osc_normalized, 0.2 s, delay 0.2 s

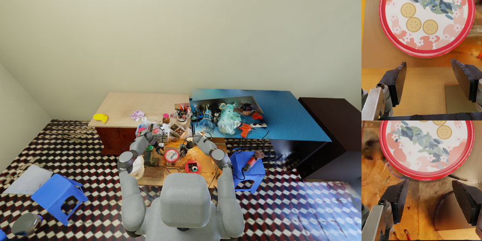R 632 37 66, 0 51 -86, 100 -1 0, 55. L 632 209 68, 0 -37 -93, -100 0 0, 54. Camera -114 9 1317, 69 2 -72, 4 -100 1

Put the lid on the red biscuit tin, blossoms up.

[-0.018, 0.021, -0.108, 0.000, 0.000, 0.000, -0.11, -0.019, -0.039, -0.108, 0.000, 0.000, 0.000, -0.07]
